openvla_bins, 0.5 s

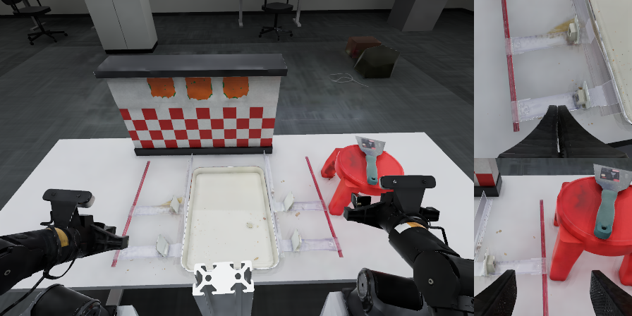R 288 88 499, 5 -21 98, 100 -1 -5, 56. L -269 155 485, 10 15 98, 99 5 -11, 0. Camera 637, -1 -72 -70

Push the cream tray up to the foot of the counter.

147 118 151 134 137 141 139 173 140 144 93 129 125 0
